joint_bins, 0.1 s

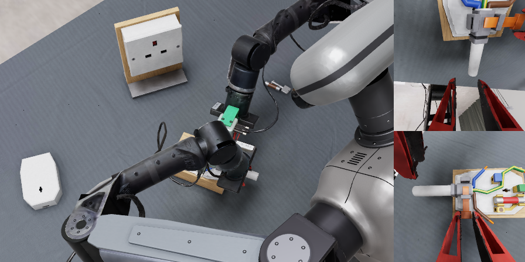R joints 22 159 -71 -3 -60 -29, 324 32 88, -25 50 -83, 91 40 -3, 14. L joints -22 147 -39 19 76 -128, 231 70 108, -12 -33 -94, 38 -89 27, 30. Camera -28 461 1132, 36 -33 -87, -68 -73 0

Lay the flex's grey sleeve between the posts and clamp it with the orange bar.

128 128 128 128 128 128 0 128 127 129 128 128 128 80
